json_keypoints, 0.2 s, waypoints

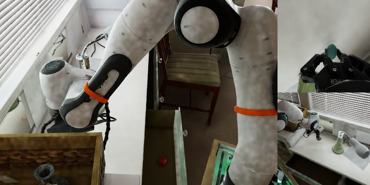R 588 50 57, 4 -6 -100, 71 70 -1, 40. Camera 117 539 785, 31 -72 -62, -92 -39 0
{"arm": {"points": [582.5, 57.1, 176.9, 566.3, 29.3, 57.5, 608.7, 71.3, 56.9]}}

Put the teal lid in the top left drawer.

{"arm": {"points": [536.4, 35.1, 188.1, 536.5, 21.8, 68.4, 547.4, 39.0, 68.2]}}
